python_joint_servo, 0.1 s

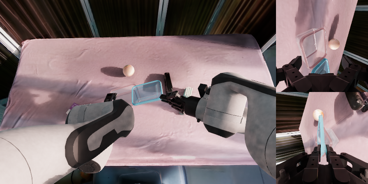R joints 18 -5 -24 -157 97 130 -103, 435 -148 154, 44 74 -51, -28 -42 -86, 11. L joints 11 -8 -39 -155 144 161 47, 411 54 140, 75 -11 -65, 66 17 73, 85. Camera 164 -43 846, 40 1 -92, 1 -100 -1
right.servo_j([0.322, -0.081, -0.414, -2.749, 1.685, 2.269, -1.791])
right.gripper.move(0.011)
left.servo_j([0.200, -0.134, -0.678, -2.706, 2.521, 2.811, 0.825])
left.gripper.move(0.085)

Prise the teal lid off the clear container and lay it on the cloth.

right.servo_j([0.262, -0.247, -0.448, -2.910, 1.749, 2.349, -1.862])
right.gripper.move(0.000)
